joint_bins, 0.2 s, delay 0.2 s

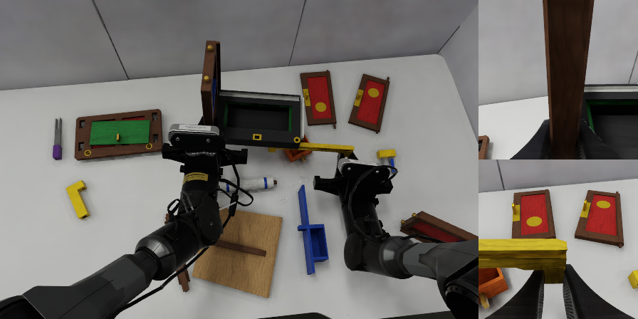R joints 25 116 -33 37 -56 -8, 409 -239 81, 91 -12 -39, -15 -99 -3, 14. L joints -44 117 -67 -57 -42 40, 465 30 170, 94 -13 -32, -15 -99 -4, 16. Camera 156 6 760, 37 -4 -93, -9 -100 1

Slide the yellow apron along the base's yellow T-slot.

128 128 128 128 128 128 0 128 128 128 128 128 128 0
